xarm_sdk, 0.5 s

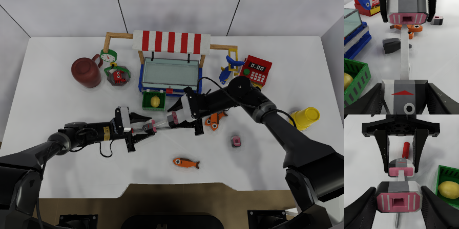R 324 -8 115, -14 80 -58, 98 20 4, 46. L 314 72 57, 19 -90 -40, -98 -19 -3, 46. Camera 127 2 757, 31 -1 -95, -2 -100 0
right.set_servo_cartesian([324.4, -7.9, 114.9, 176.3, -54.2, 104.7])
right.set_gripper_position(392)
left.set_servo_cartesian([314.3, 72.0, 56.9, -175.1, -66.1, -83.4])
left.set_gripper_position(391)

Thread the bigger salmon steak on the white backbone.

right.set_servo_cartesian([326.8, -0.1, 104.8, 176.0, -53.9, 104.2])
right.set_gripper_position(340)
left.set_servo_cartesian([314.1, 71.8, 56.9, -175.4, -66.0, -83.3])
left.set_gripper_position(300)
